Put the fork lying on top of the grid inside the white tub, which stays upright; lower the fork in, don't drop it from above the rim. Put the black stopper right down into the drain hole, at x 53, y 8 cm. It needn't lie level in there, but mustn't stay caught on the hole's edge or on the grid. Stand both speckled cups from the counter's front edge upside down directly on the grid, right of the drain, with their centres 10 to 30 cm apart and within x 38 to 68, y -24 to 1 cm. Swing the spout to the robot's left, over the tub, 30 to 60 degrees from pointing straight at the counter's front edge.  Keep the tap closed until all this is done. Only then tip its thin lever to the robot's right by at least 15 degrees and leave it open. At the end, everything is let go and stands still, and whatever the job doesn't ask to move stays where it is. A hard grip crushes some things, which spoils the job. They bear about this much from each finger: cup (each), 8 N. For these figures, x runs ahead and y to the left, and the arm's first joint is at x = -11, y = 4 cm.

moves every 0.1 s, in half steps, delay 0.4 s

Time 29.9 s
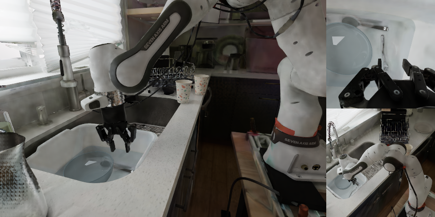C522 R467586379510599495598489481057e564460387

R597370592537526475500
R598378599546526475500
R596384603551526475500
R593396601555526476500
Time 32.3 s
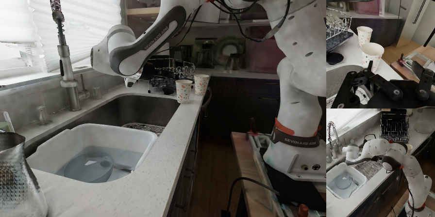C522 R515541446583524551554486417084e557467390

R493526541532508482500
R495524535529506485500
R495518531525506487500
R496514529525504489500
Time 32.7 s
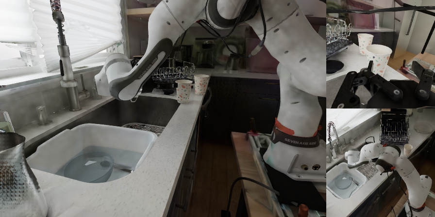C522 R516550453588506548548490413084e547481392

R498512528524504491500
R499510526521502492500
R498506523520502494500
R499502522520502494500
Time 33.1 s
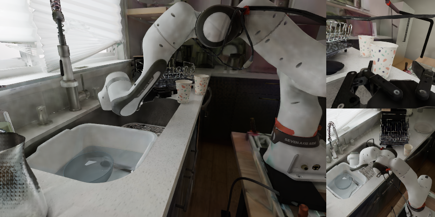C522 R517557457589496546545492411084e541491393

R500498520518502495500
R500498520518502495500
R500498520518502495500
R500496520517502497500
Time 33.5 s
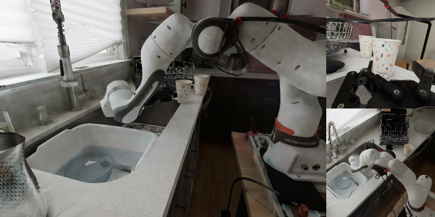C522 R517561459589490544544493410084e539498394

R499492517516500498500
R500488515514500498500
R498484514513500499500
R499484513513500499500
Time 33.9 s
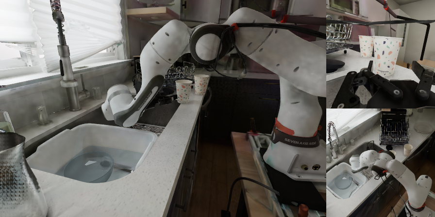C522 R517563460589487543543494410084e538501394

R501482513513500499500
R501488512511500500500
R503496508506502501500
hold
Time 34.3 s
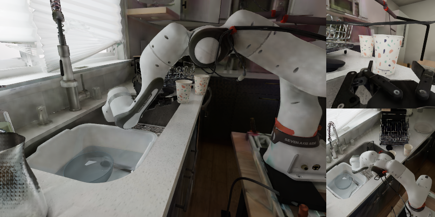C522 R517563460589486543543496410084e538502395

hold
R497502497
R497500497
hold
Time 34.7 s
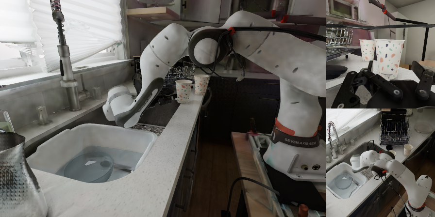C522 R518561462589484542542500409084e538503396

hold
hold
hold
R521496512
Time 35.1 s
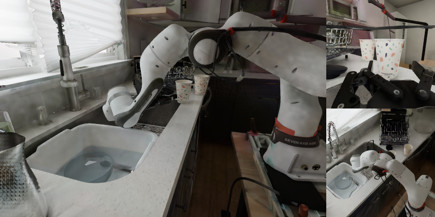C522 R517561462589484542542500409084e538503396

R538494522
R552494526
R559492529
R557490525
R550488520497494503500
R545488518497494503500
R544490515497494503500
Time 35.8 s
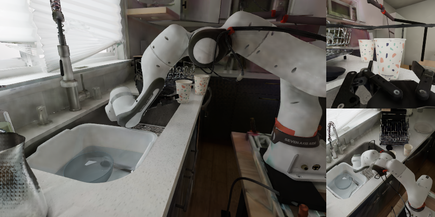C522 R521562464590482540541500409084e538502398

R541492516498494504500
R541494516498496504500
R539494515497496503500
R536494516496496505500
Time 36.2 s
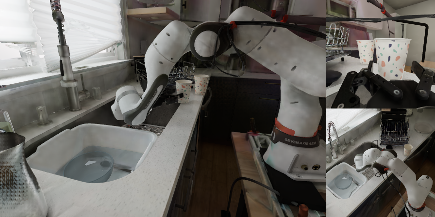C522 R527561467590482540541500409084e540497399

R533494515496496505500
R531494514498496505500
R528494511498496504500
R526496510498496504500
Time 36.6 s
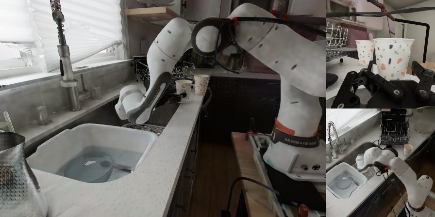C522 R530561468590482541541500409084e541495400

R521496507497496503495
R519496506496496505495
R516496507496496505500
R515496507498496505500
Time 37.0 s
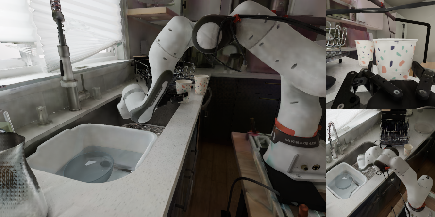C522 R532561469590482541541500409084e542493400

R515496507498496505500
R514494504
R511496500
R507498499
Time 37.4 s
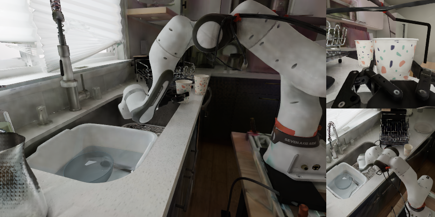C522 R533561470589482541542500409079e542492400

R503500497
hold
R497454497
R495404498
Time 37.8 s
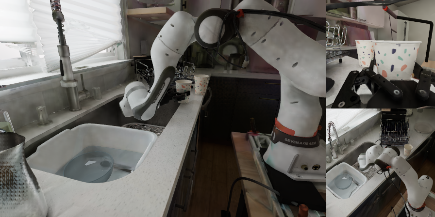C522 R535560470589485543543500410079e543489400

R487408501502498505500
R482432501501496512500
R481462503501494513500
R480486504503494512500
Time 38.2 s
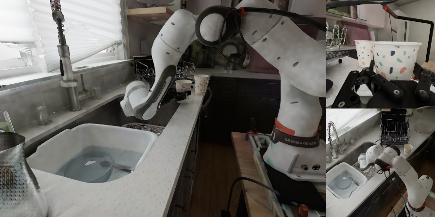C522 R535557471589484543544501410079e545486399

R480500506503492512500
R480504506505492513500
R478504505507492514500
R483500503505496509500
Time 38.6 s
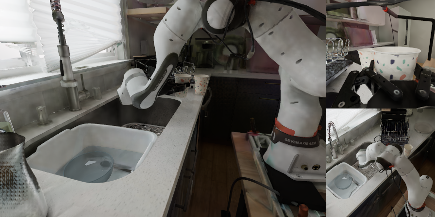C522 R532548471589491545545506411079e548480398

R488498503504498506500
R492498503
R493498501
R493498501
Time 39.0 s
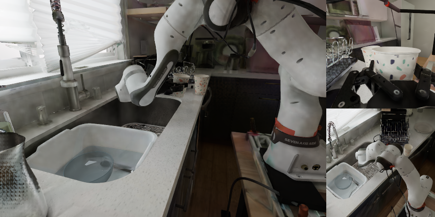C522 R530549472588496548548511413079e549479398

R495498502
R495498502
R495498502
R495500502
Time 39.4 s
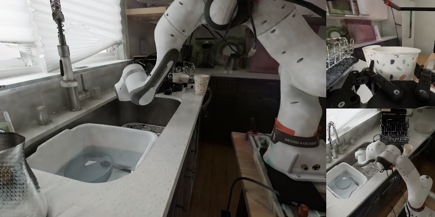C522 R529549472588496548548513413079e549478397

R496500500
hold
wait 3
R482514505504494511500
R465526509507488523500
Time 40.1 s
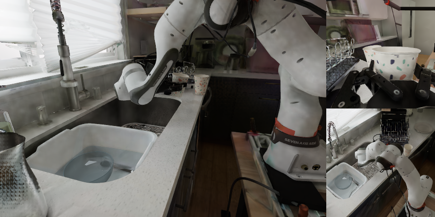C522 R529549472588497548548513413079e549478397

R448540514512482536500
R441546515514480542500
R436548515514480546500
R436548515515480549500
R435548517515480549500
R435550517517480549500
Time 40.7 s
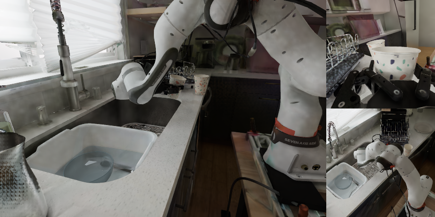C522 R522554474584507555552524418079e549478397

R436552515515482549500
R437554513515482549500
R439554514515482550500
R439556514515482550500
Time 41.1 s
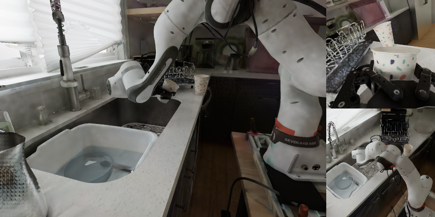C522 R511562477574522564551544426079e549478397

R441556515513482550500
R442554516513484550500
R443554518510484551500
R444554521510484551500
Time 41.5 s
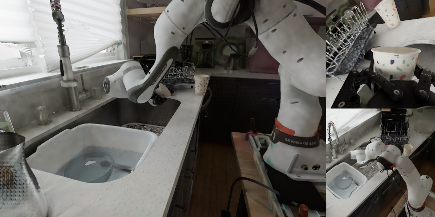C522 R498572480558535574543564436079e549478397

R445554524508484550500
R445556524508484550500
R445556524508484550500
R445558524506484549500
